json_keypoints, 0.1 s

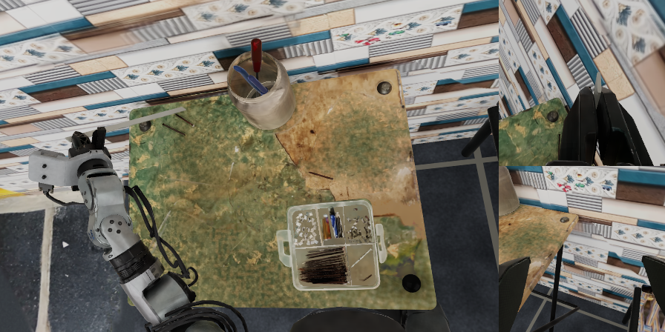R 243 -274 192, 87 40 -28, 40 -92 -6, 82. L 390 464 263, 72 60 -35, 67 -46 59, 2. Camera 147 -5 870, 25 24 -94, -2 -97 -25
{"right": {"points": [138.1, -321.7, 226.2, 222.7, -227.6, 195.0, 263.1, -320.8, 189.3]}, "left": {"points": [303.5, 391.5, 304.7, 397.3, 458.5, 269.7, 382.7, 468.7, 256.7]}}

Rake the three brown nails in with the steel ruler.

{"right": {"points": [138.1, -321.7, 226.3, 222.6, -227.5, 195.1, 263.1, -320.7, 189.4]}, "left": {"points": [305.7, 388.5, 302.4, 397.0, 458.9, 267.6, 383.4, 468.0, 256.1]}}
